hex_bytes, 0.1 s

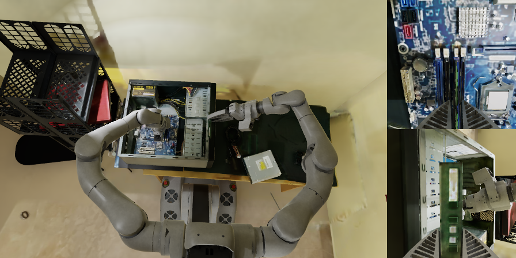R 111 1115 474, -82 57 3, -57 -82 2, 28. L -149 1322 507, 4 96 26, -100 2 6, 11. Camera 1377, 1 94 35, 100 -2 0

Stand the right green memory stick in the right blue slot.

800800800800800800CFA8007E072C8307FF7EFE87
